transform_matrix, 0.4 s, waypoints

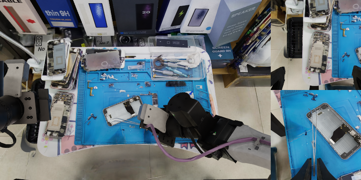R 195 11 63, 16 70 -70, 97 -25 -3, 7. L 230 297 211, 45 2 -89, 3 -100 0, 86. Camera 80 48 717, 33 -1 -94, -1 -100 0
right matrix: 0.191 0.968 0.161 0.195 0.670 -0.248 0.699 0.011 0.717 -0.026 -0.696 0.063; gripper: 0.007
left matrix: 0.890 0.034 0.454 0.230 0.030 -0.999 0.016 0.297 0.454 -0.001 -0.891 0.211; gripper: 0.086

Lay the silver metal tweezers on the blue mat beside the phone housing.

right matrix: -0.005 0.999 -0.034 0.182 0.638 0.030 0.770 0.056 0.770 -0.018 -0.638 0.044; gripper: 0.001
left matrix: 0.890 0.034 0.455 0.230 0.030 -0.999 0.016 0.297 0.455 -0.001 -0.891 0.212; gripper: 0.087
